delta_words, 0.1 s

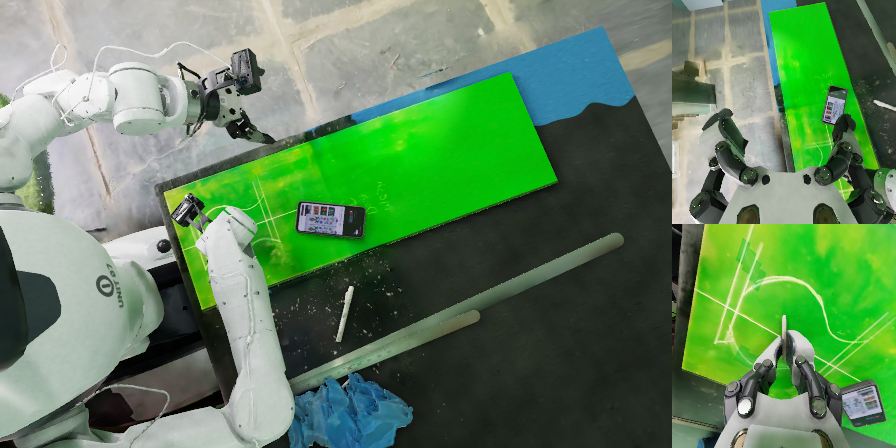R -246 1140 143, -21 96 16, 60 0 80, 4. L -124 889 351, 80 58 17, 21 0 -98, 120. Camera 1162, 1 99 14, 100 -1 0

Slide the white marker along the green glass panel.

R left 2 down 1 tipaway 0 close 4
